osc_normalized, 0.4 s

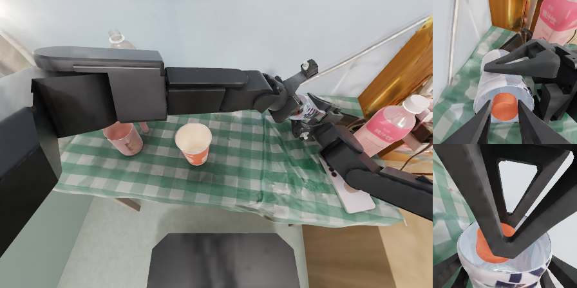R 587 -217 100, 93 37 -5, 21 -42 88, 70. L 565 -187 123, 25 -76 -60, -95 -31 -1, 32. Base. Camera 220 23 521, 50 0 -87, 0 -100 0

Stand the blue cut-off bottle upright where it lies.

[0.000, 0.000, 0.000, 0.000, 0.000, 0.000, -0.29, 0.015, -0.034, -0.024, 0.000, 0.000, 0.000, 0.49, 0.000, 0.000, 0.000]
